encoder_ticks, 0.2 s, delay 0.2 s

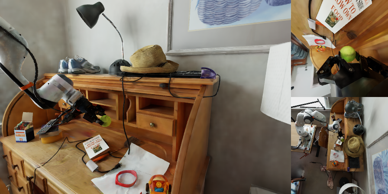R joints 32 30 -24 -112 -67 138 132, 686 -23 180, 42 -68 -60, 89 45 11, 59. Camera 238 -663 464, 77 61 -20, 62 -79 0
2408,2384,1773,779,1281,3621,3544,59

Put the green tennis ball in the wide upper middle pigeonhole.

2477,2208,1768,631,1086,3658,3486,19
